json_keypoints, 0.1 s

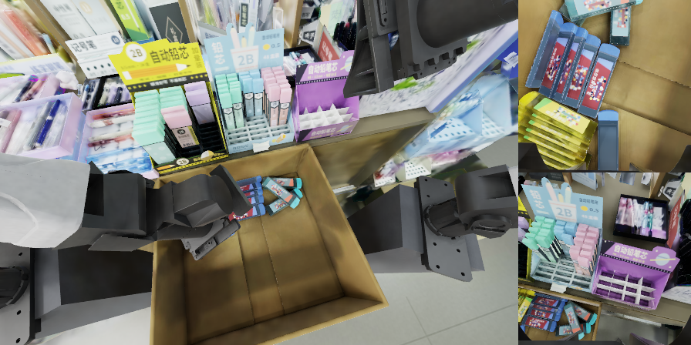R 172 -213 343, 66 20 -73, 31 -95 2, 55. L 54 76 78, 15 -32 -94, -90 -44 0, 48. Camera -42 -28 519, 48 -7 -88, -14 -99 0
{"right": {"points": [92.9, -237.5, 429.8, 159.8, -177.1, 341.9, 183.5, -248.7, 343.1]}, "left": {"points": [35.8, 113.9, 190.1, 23.7, 60.9, 77.9, 84.4, 90.8, 77.6]}}

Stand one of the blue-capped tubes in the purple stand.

{"right": {"points": [92.9, -237.6, 429.8, 159.5, -176.6, 342.0, 183.6, -249.3, 343.2]}, "left": {"points": [33.1, 115.5, 163.0, 20.7, 64.2, 50.1, 81.3, 94.1, 50.1]}}
